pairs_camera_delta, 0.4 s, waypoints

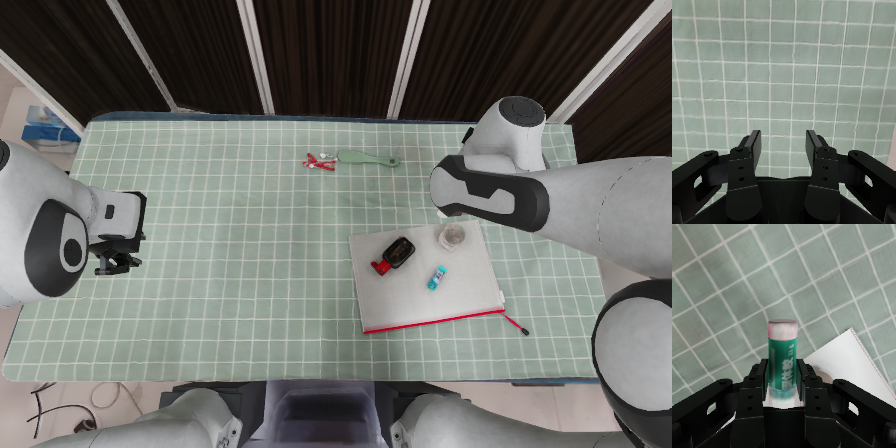R 274 -64 858, -3 33 94, 88 45 -14, 24. L -379 46 679, -2 33 94, 3 94 -33, 41. Camera 878, 2 -33 -94

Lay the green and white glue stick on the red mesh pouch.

R: position x=+42 y=+136 z=-41 rotation rx=+0.2 ry=+0.0 rz=-0.1 grip=-24 | L: position x=+0 y=+0 z=+0 rotation rx=+0.0 ry=+0.0 rz=+0.1 grip=+1
